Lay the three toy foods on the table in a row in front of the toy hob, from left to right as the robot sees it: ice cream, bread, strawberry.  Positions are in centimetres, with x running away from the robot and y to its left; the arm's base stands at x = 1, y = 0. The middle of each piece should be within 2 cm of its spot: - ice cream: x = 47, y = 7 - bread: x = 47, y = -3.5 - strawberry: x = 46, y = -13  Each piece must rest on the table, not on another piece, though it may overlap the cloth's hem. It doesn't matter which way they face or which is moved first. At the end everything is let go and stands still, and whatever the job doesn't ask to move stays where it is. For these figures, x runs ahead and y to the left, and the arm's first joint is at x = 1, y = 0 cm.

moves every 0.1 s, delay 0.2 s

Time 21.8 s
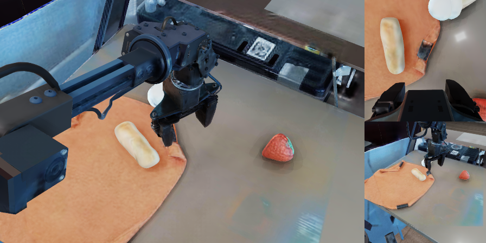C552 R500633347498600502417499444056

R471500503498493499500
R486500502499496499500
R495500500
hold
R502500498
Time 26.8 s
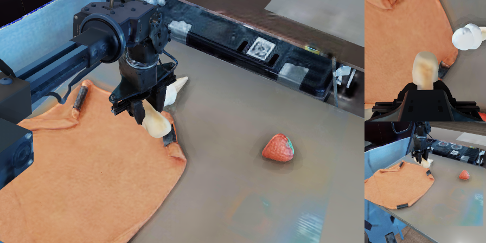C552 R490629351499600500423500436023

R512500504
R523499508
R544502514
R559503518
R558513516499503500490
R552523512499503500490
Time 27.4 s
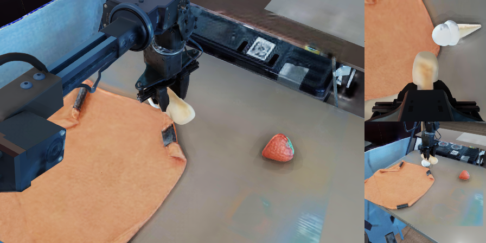C552 R501627357500600501425501434023

R531533507
R516540503
R505534499
R501525499
R499519499
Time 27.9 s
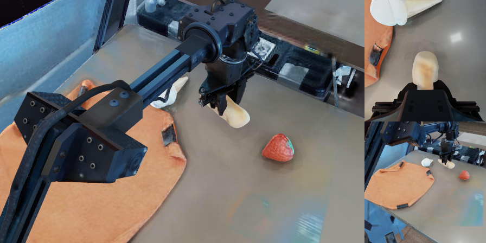C552 R518639362500600500423500436023

R499515499
R499509499
R499504499
hold
R500502500
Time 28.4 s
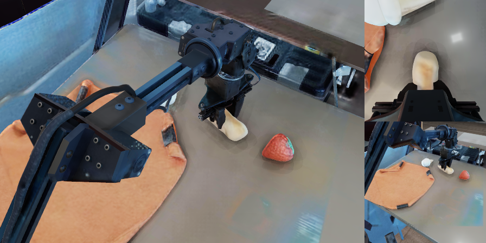C552 R518644361499600500423499436023

R500502500
hold
R499502500
hold
hold
hold
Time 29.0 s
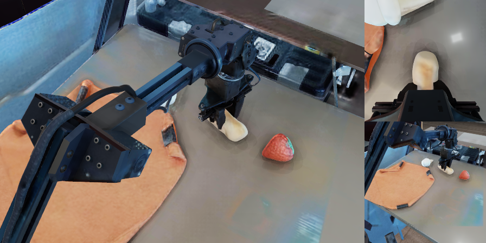C552 R518645362499600500423499436023

R500501500500500501535
R500500500500500500535
R500500500500500500527
R500499500500501500507
hold
hold
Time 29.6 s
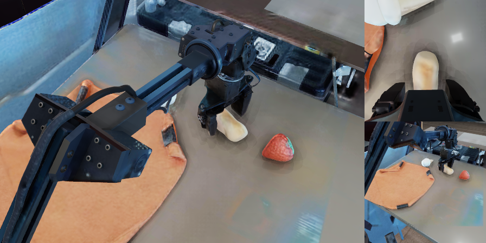C552 R518645361499600500423499436056

hold
R500488500
R501475500
R498460496
R495451494
R486453481
R478462471
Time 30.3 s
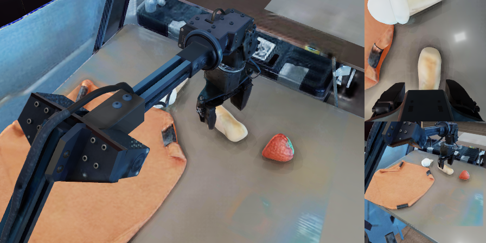C552 R517638360498600497423496436056

R479472473
R486480482
R494489492
R499495497
R500497500
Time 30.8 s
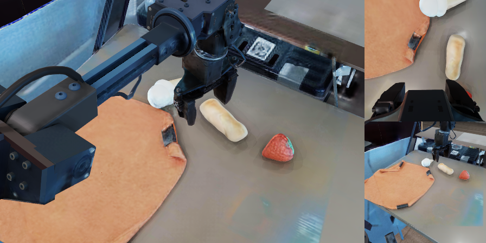C552 R509624349498600498423497436056

R500498500
hold
hold
hold
hold
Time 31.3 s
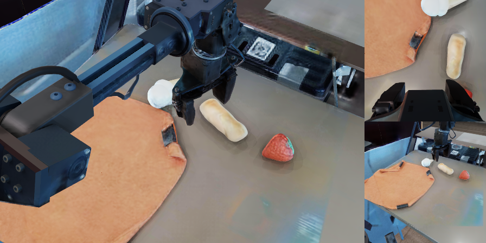C552 R509623349498600498423498436056

hold
hold
hold
hold
hold
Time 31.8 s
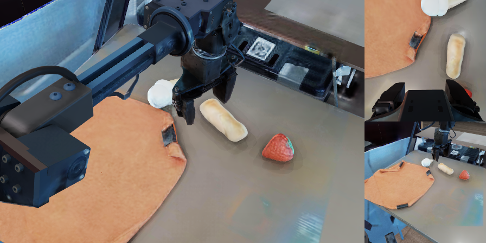C552 R509623349498600498423498436056

hold
hold
hold
hold
hold
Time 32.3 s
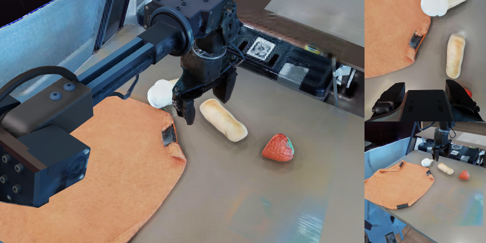C552 R509623349499600498423498436056

done
